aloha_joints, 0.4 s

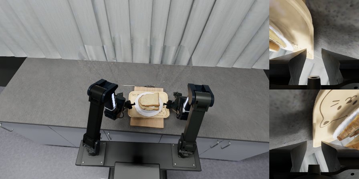R joints -5 117 23 49 -22 12, 352 -218 48, 70 29 -65, -1 92 39, 30. L joints -26 123 29 55 -1 -32, 346 84 37, 67 -30 -68, 0 92 -40, 30. Camera -190 -1 996, 57 3 -82, 3 -100 -2
[-0.451, 2.155, 0.504, 0.954, -0.022, -0.566, 0.36, -0.093, 2.048, 0.406, 0.858, -0.380, 0.206, 0.36]

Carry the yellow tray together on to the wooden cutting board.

[-0.365, 1.859, 0.449, 0.705, 0.067, -0.519, 0.38, -0.195, 1.766, 0.432, 0.457, -0.473, 0.142, 0.39]
